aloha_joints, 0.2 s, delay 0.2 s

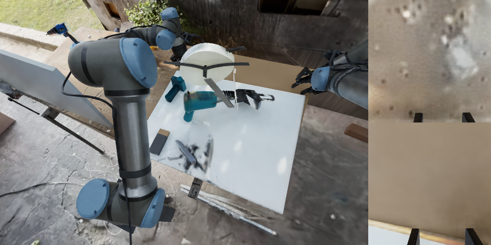R joints -74 -134 -82 -46 120 26, 717 -178 33, 0 51 -86, -15 -85 -50, 50. L joints -77 -135 -71 -68 85 12, 747 391 22, -4 -12 -99, 1 -99 11, 42. Camera 69 -1 759, 41 32 -85, 35 -92 -18
[-1.350, -2.363, -1.243, -1.195, 1.484, 0.216, 0.48, -1.290, -2.339, -1.428, -0.801, 2.099, 0.459, 0.57]

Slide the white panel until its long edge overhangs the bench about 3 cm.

[-1.355, -2.347, -1.269, -1.187, 1.486, 0.234, 0.48, -1.285, -2.290, -1.526, -0.740, 2.094, 0.494, 0.57]
